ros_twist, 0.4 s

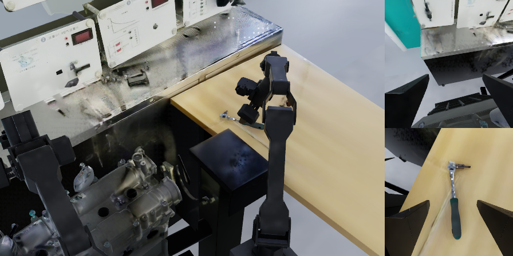R 450 -487 53, 38 22 -90, 53 -85 1, 75. L 352 227 288, 77 -1 -64, -2 -100 -1, 86. Camera -505 311 1068, 64 -39 -66, -52 -85 0

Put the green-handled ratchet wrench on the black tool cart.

right_twist: {linear: {x: 0.007, y: -0.007, z: -0.051}, angular: {x: 0.00, y: 0.00, z: 0.03}}
right_gripper: {position: 0.043}
left_twist: {linear: {x: 0.000, y: 0.000, z: 0.000}, angular: {x: 0.00, y: 0.00, z: 0.00}}
left_gripper: {position: 0.086}
